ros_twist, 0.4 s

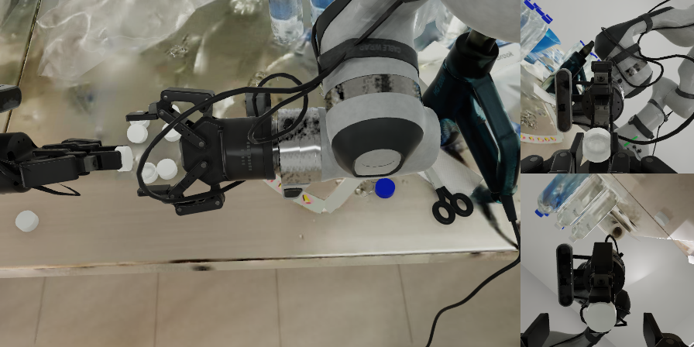R 305 205 171, 2 100 1, -70 2 -71, 89. L 305 226 169, -3 -100 0, -70 2 71, 29. Camera -17 8 700, 47 7 -88, -3 -99 -10

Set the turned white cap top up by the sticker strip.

right_twist: {linear: {x: -0.001, y: 0.000, z: -0.001}, angular: {x: 0.00, y: 0.00, z: 0.00}}
right_gripper: {position: 0.089}
left_twist: {linear: {x: -0.001, y: 0.000, z: 0.000}, angular: {x: 0.00, y: 0.00, z: 0.00}}
left_gripper: {position: 0.001}
